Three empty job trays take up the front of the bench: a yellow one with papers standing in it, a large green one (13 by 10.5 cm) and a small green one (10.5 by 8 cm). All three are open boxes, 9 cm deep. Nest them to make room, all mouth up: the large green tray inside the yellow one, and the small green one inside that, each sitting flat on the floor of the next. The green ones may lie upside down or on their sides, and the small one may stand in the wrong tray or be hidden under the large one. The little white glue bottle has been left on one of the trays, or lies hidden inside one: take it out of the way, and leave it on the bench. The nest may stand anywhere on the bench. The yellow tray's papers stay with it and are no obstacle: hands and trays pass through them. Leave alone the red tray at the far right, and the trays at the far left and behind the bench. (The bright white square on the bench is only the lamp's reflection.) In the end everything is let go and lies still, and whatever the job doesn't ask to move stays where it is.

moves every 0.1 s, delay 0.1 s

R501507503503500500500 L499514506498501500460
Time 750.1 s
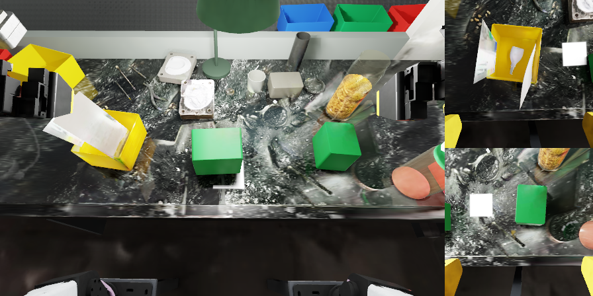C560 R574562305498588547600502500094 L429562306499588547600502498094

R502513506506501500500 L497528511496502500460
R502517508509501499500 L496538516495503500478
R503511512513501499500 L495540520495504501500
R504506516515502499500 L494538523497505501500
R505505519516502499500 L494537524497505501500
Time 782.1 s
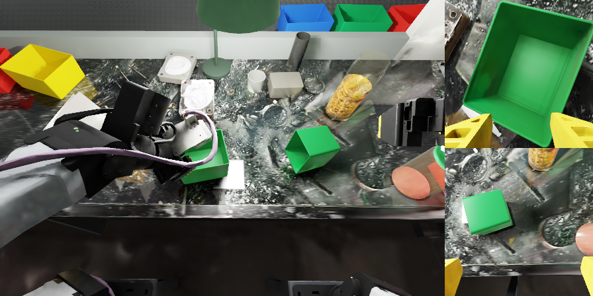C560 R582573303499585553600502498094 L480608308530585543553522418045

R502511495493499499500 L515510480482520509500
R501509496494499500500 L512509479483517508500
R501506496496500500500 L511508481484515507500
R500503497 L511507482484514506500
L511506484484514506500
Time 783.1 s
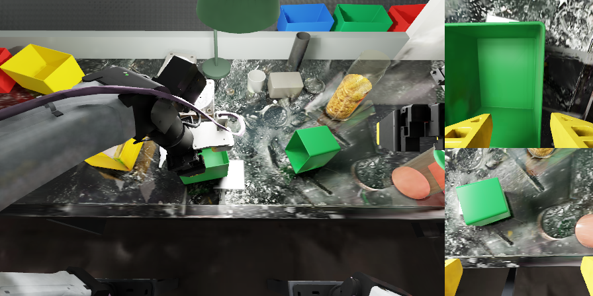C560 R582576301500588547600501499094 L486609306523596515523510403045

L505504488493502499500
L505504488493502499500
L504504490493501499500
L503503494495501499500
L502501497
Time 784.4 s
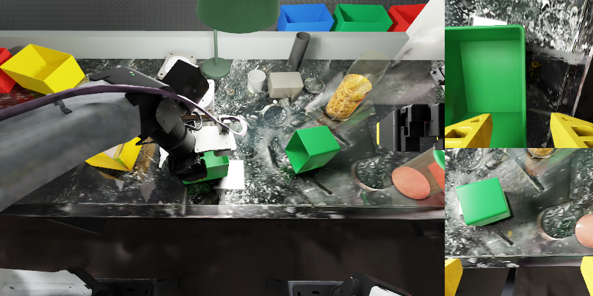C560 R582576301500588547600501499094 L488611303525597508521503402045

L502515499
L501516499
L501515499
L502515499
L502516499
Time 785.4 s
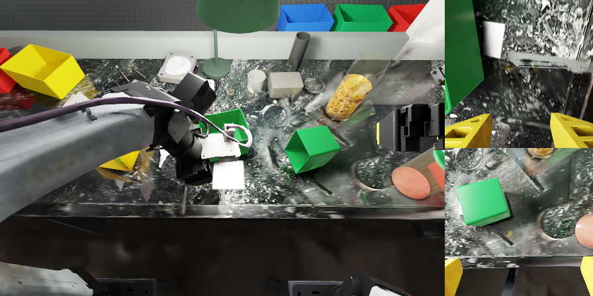C560 R582576301500588547600501499094 L490617303525596508519503402045

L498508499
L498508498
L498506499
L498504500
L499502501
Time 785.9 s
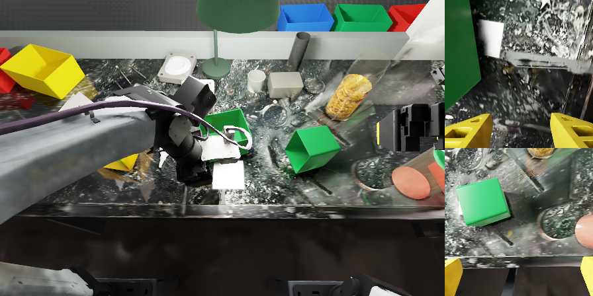C560 R582576301500588547600501499094 L490618303525597507520502402045

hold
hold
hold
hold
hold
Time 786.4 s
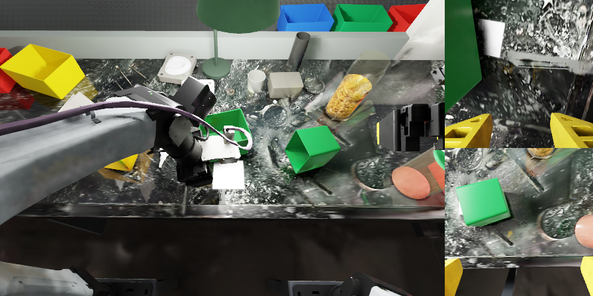C560 R582576301500588547600501499094 L490619303525597508521503402045

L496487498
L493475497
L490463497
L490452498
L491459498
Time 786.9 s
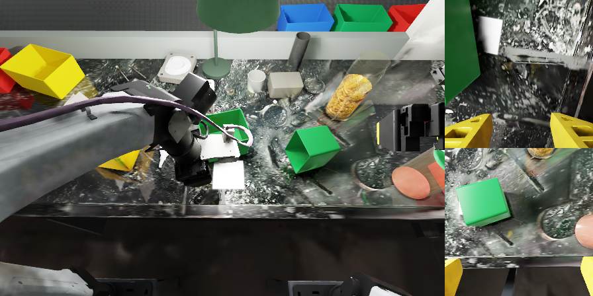C560 R582576301500588547600501499094 L489615302523597506521501402045

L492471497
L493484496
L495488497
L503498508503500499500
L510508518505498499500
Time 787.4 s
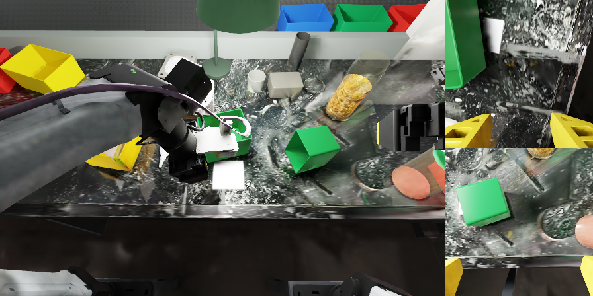C560 R582576301500588547600501499094 L488609301523597507521501402045

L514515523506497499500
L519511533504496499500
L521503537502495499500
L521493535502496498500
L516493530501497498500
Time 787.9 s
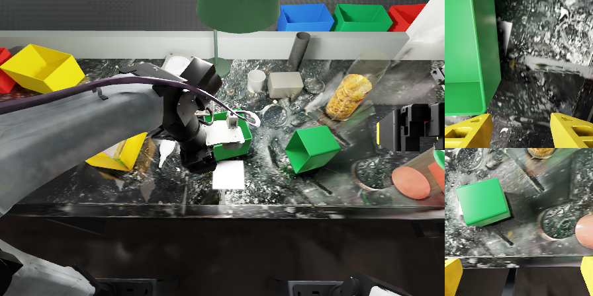C560 R582576301500588547600501499094 L492613311523597509524504403045

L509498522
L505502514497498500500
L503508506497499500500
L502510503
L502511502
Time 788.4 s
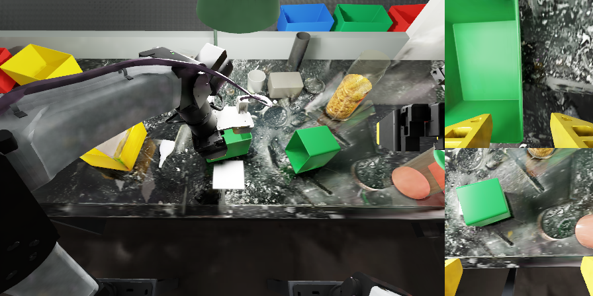C560 R582576301500588547600501499094 L497613318523597511525505403045

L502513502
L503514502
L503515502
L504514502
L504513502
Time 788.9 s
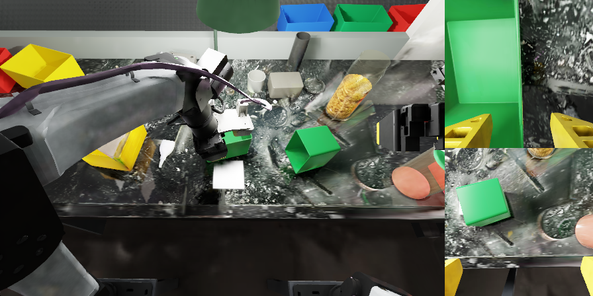C560 R582576301500588547600501499094 L497616318523597510525504403045

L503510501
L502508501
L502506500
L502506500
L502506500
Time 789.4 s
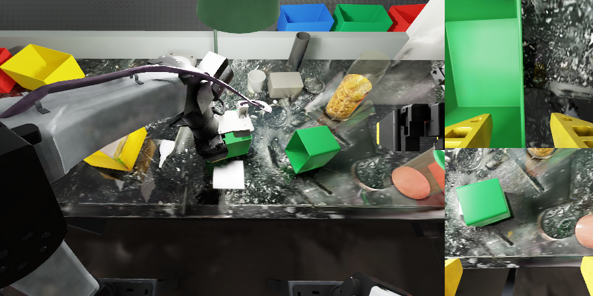C560 R582576301500588547600501499094 L497618319523597510525504403045

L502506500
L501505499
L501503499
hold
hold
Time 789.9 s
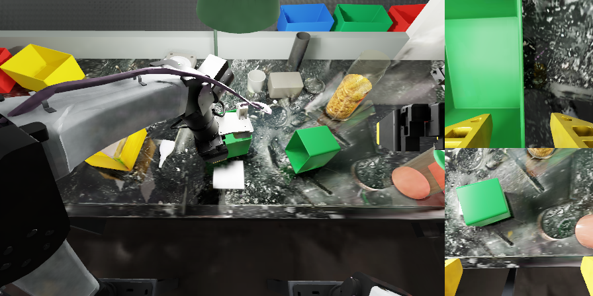C560 R582576301500588547600501499094 L497619319523597510526503403045

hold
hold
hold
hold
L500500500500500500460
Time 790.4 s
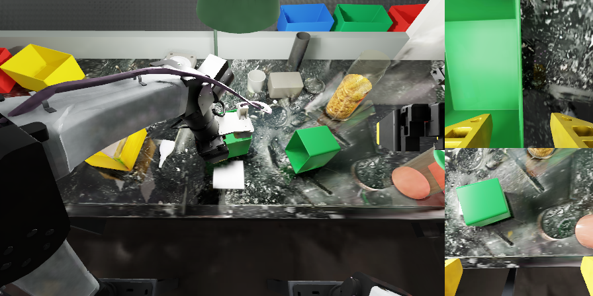C560 R582576301500588547600501499094 L498619319524597509526503403045

L500500500500500500460
L500500500500500500475
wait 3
L495481498502498501498
L489462496503496501498
L471450491508489502498
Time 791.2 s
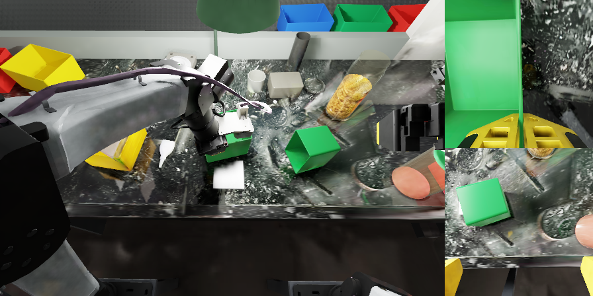C560 R582576301500588547600501499094 L498619318524597509526502404002

L455439487514483503498
L444437490516477503498
L440443493514474504498
L443455500509471504498
L444464500505471504498
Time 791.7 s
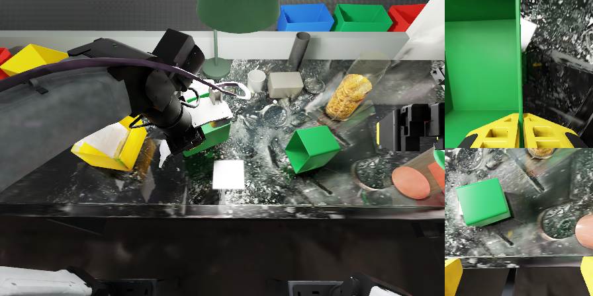C560 R582576301500588547600501499094 L483600314519595524546513412002

L446467501502470503498
L449463502502470501498
L451460505503471500498
L451461505503471499498
L450470505502471499498
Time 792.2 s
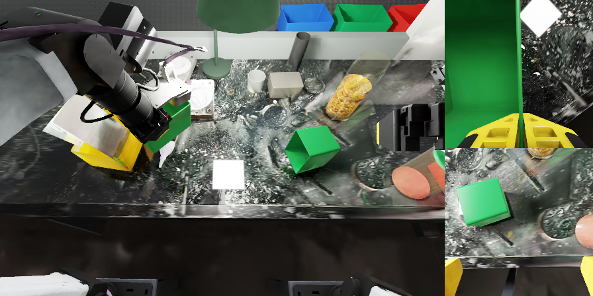C560 R582576301500588547600501499094 L465593315509596526575511434002

L449477504502472499498
L452488505501474499498
L457494506501477499498
L465497507501481499498
L472500508501485499498
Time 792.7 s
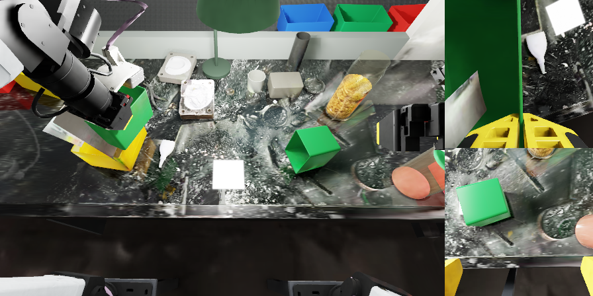C560 R582576301500588547600501499094 L447590317503597525593507463002

L477501508501488499498
L482500508502490499498
L485498507503492499498
L487497507504493499498
L488498507503494500498
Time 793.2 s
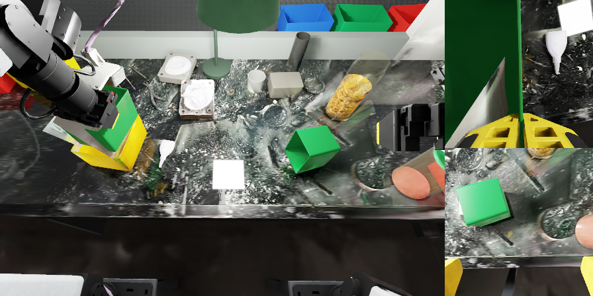C560 R582576301500588547600501499094 L440592319502597523597504477002

L488499506503494500498
L488500506502495500498
L488499506502495500498
L491498505503496501498
L494496504503497501498
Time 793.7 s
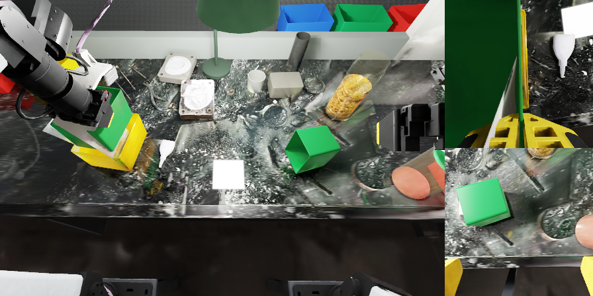C560 R582576301500588547600501499094 L436594320502597522598502483002

L496495504504498502498
L496495503503499502498
L495495503503499502498
L495494502503499502498
L496494502503499502498
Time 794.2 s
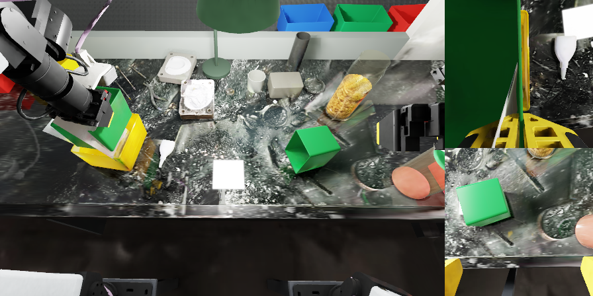C560 R582576301500588547600501499094 L436594320502597523599502484002

L496495502503499502498
L496495501
L497495500
L497496499
L499496499
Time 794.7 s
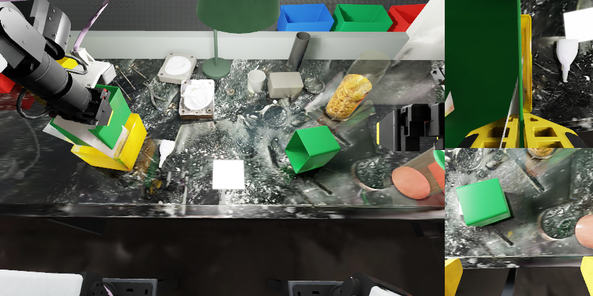C560 R582576301500588547600501499094 L436594321501597524599503484002

L499497499
hold
hold
hold
L501514498
L501527497
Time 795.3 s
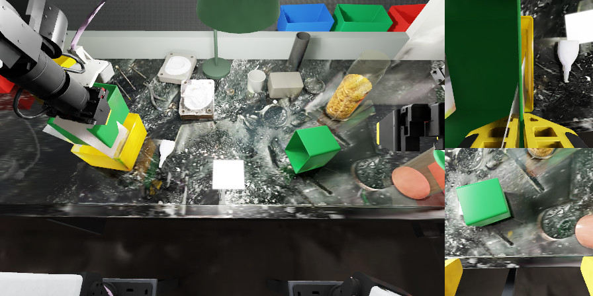C560 R582576301500588547600501499094 L435593321501597526599503485002

L500537498
L500539503
L499536508503499500498
L498535509504499500498
L497529510504500500498
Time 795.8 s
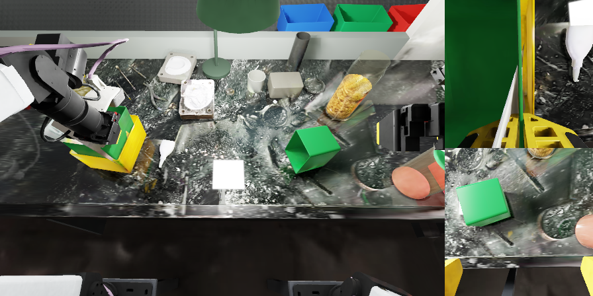C560 R582576301500588547600501499094 L435608318501598522599503485002

L497526510504500501498
L499518510503500500498
L500514509
L500510507
L500509505
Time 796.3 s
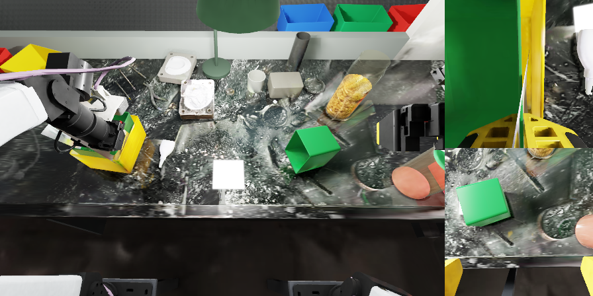C560 R582576301500588547600501499094 L435615319500596527599504486002

L501510502
L501509502
L501509502498501500514
L501509501498501500508
L501508501498501500505
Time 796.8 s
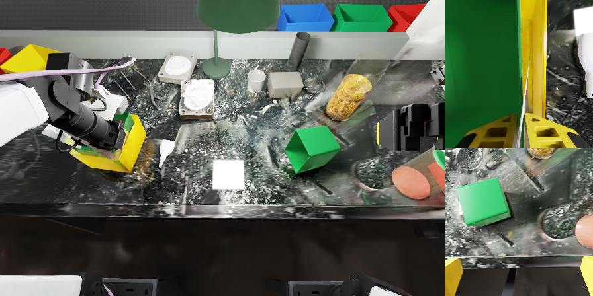C560 R582576301500588547600501499094 L434615320500596527599504486008

L501506498
L501505497
L501503497
L501502497
L501479497
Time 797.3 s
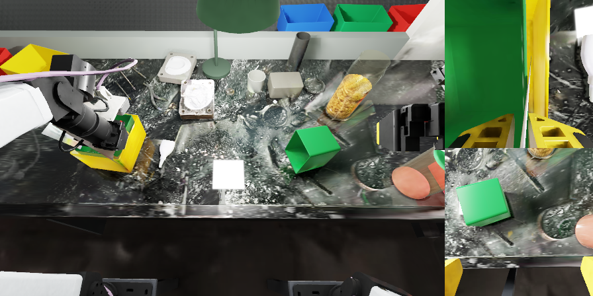C560 R582576301500588547600501499094 L434617321500596527599504486010

L500457497
L516456499502500494500
L531465499505499488500
L534482491503499486500
L543490491504499483500
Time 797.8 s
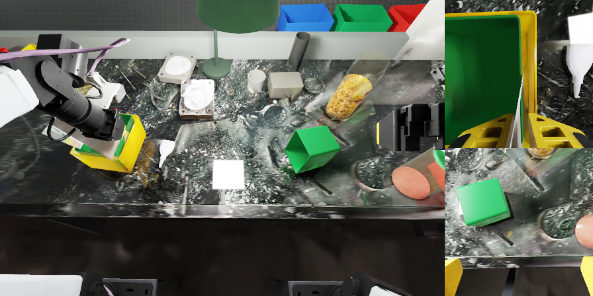C560 R582576301500588547600501499094 L437608322503596528599501486010

L547495493505497481500
L546495496506497481500
L549493502509497479536
L549490506511496478536
L547489507511496479519
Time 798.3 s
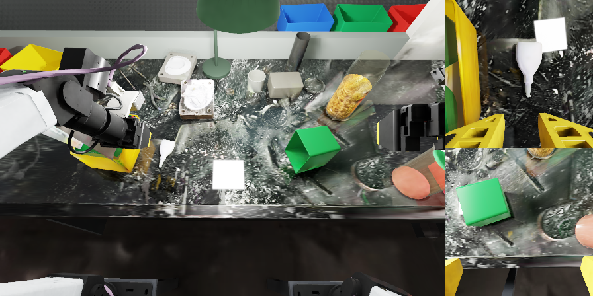C560 R582576301500588547600501499094 L452610318520593530598483487036

L549487509510497478500
L551485511510497478500
L549485510510497478500
L551484507509498478500
L552483507508498477500
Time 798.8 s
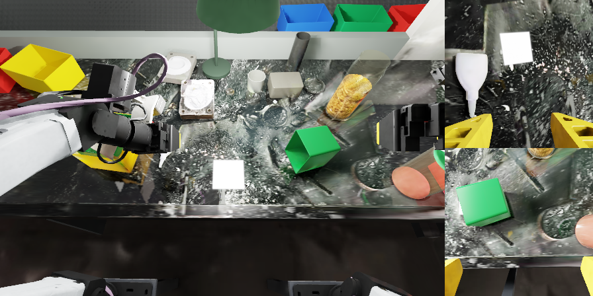C560 R582576301500588547600501499094 L469613318537586536593464489045

L551481507508498477500
L552481506506499477500
L552482505505499476500
L550483504504500477500
L551487502501501477500
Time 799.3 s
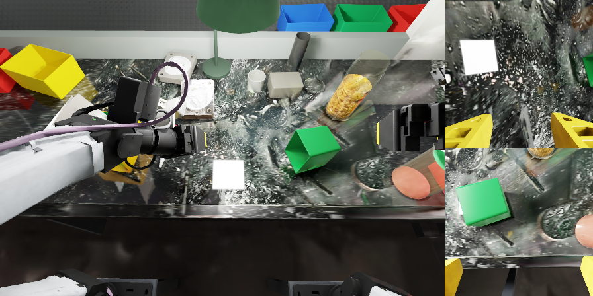C560 R582576301500588547600501499094 L487612318554574540583445488045

L552489501499503477500
L550488501499503478500
L551486499498504477500
L552485497497505477500
L548485497497505478500
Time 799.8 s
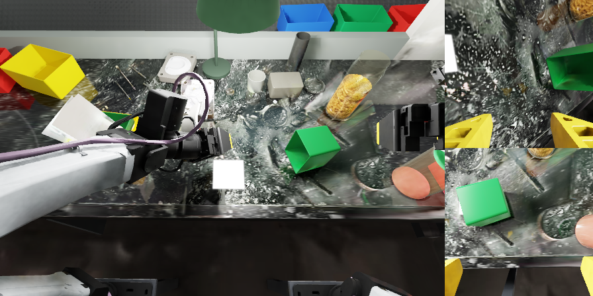C560 R582576301500588547600501499094 L504613317570562535569428489045

L548485496497506478500
L549483496496506477500
L544483497497506480500
L547481496497507479500
L550478498497507477500
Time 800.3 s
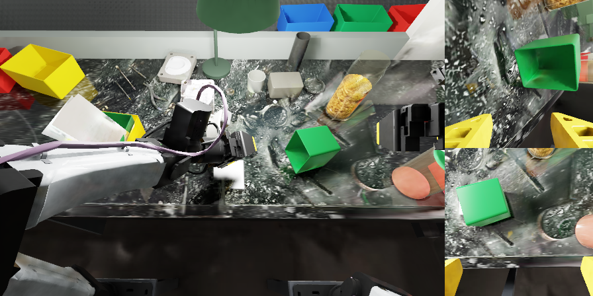C560 R582576301500588547600501499094 L519615315582550527553416493045

L543475500499506479500
L544477501498507477500
L545478501498508475500
L545478507496511473500
L540477509494514472500
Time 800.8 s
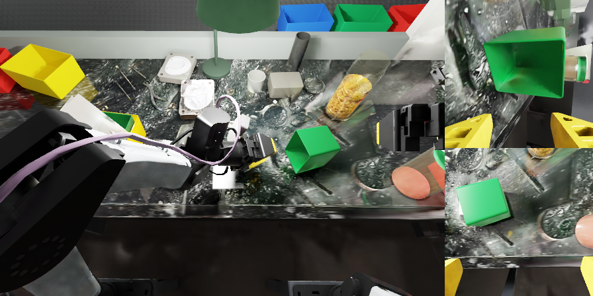C560 R582576301500588547600501499094 L534618314592535518535407500045

L536470514496514474500
L533467513498513477500
L526469510500511482500
L522474504501509488500
L519480499501507492500
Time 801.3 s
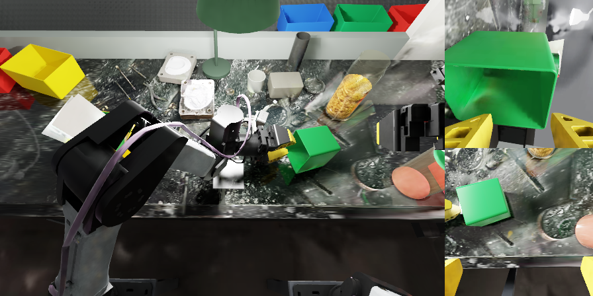C560 R582576301500588547600501499094 L546616320599514506514401505045

L518485497502505494500
L516488497502504495500
L516491496502503496500
L515491497502503497500
L515490499503502497500
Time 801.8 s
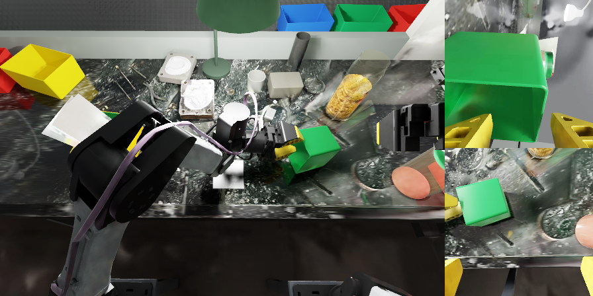C560 R582576301500588547600501499094 L550614320599511502511401506045

L515490500503501497500
L512493500502501497500
L509495500
L506495501
L506493501
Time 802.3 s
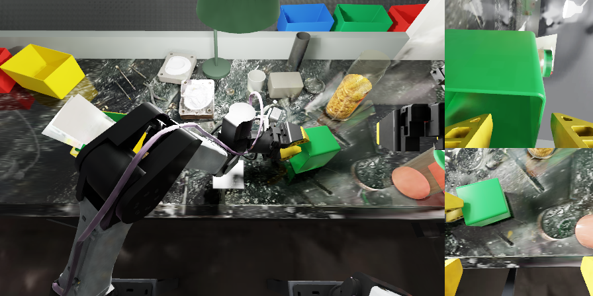C560 R582576301500588547600501499094 L553614319599510501510401505045

L506491501502500498500
L506491501502501498500
L505492501
L503495500
hold
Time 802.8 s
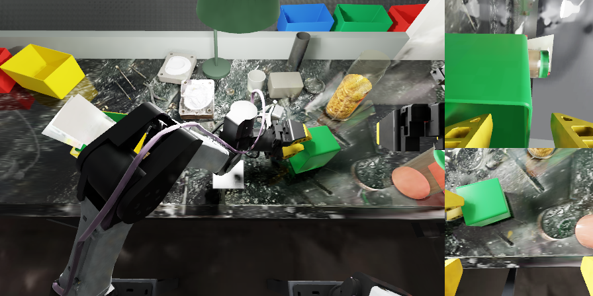C560 R582576301500588547600501499094 L554612320600509501508400504045

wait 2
L489501500
L481500500
L475499499
L479495499
L480486501503500497500
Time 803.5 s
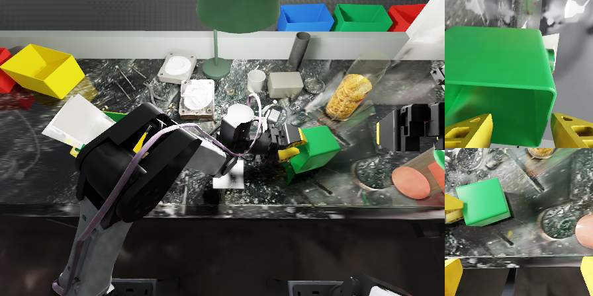C560 R582576301500588547600501499094 L551615319599511501511401507045

L483481500504501497500
L482481499504501497500
L483481500504501497500
L484481499504501497500
L485479499505501497500
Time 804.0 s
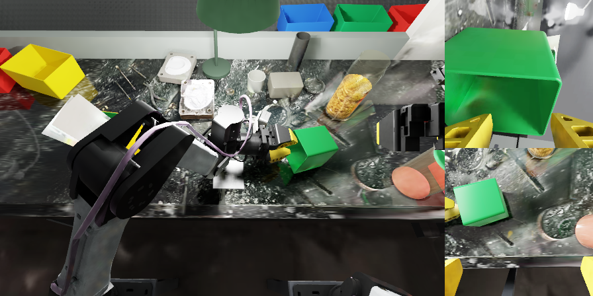C560 R582576301500588547600501499094 L546617320599511501511401508045

L485477498505501497500
L487476499505501497500
L490477499505501497500
L492479499505502497500
L493481499505502497500
